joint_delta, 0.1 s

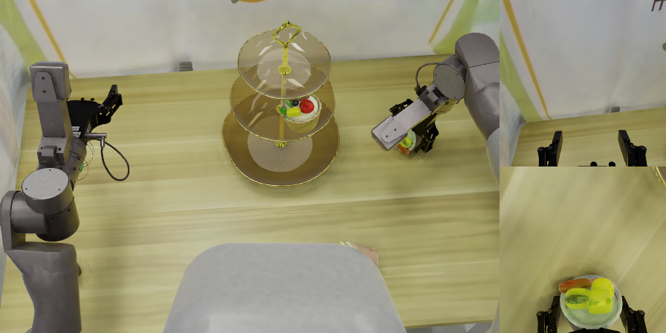R joints 74 33 -86 -34 -14 -31 61, 602 -338 27, 20 11 -97, 83 51 22, 70. L joints -11 10 0 -116 -11 52 -3, 577 241 242, 95 -12 -28, -12 -99 2, 70. Camera -79 27 1047, 52 -4 -85, -7 -100 0

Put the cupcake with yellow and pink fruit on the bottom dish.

R500488500518502494504459
